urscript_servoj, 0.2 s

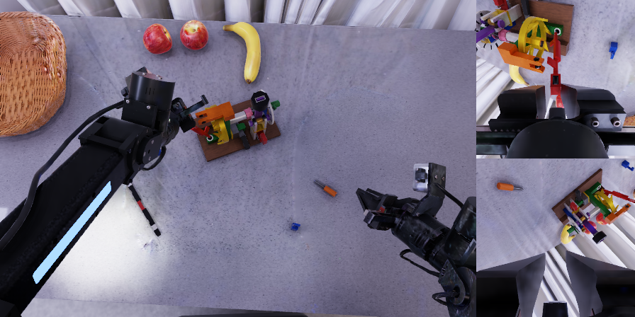R joints -17 58 31 -20 -35 11, 285 -235 195, 70 40 -59, 0 83 56, 22. L joints -19 108 77 -23 -2 -43, 459 105 172, 57 -14 -81, -31 88 -36, 14. Camera 156 -5 766, 34 -1 -94, -3 -100 0
servoj([-0.3030, 1.0057, 0.5381, -0.3497, -0.6071, 0.1909]) # right
rq_move(187) # right
servoj([-0.3303, 1.8822, 1.3396, -0.4047, -0.0364, -0.7506]) # left
rq_move(213) # left

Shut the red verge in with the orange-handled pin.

servoj([-0.3785, 0.7905, 0.3745, -0.1959, -0.5265, -0.0747]) # right
rq_move(190) # right
servoj([-0.3329, 1.8875, 1.3415, -0.4053, -0.0418, -0.7516]) # left
rq_move(255) # left
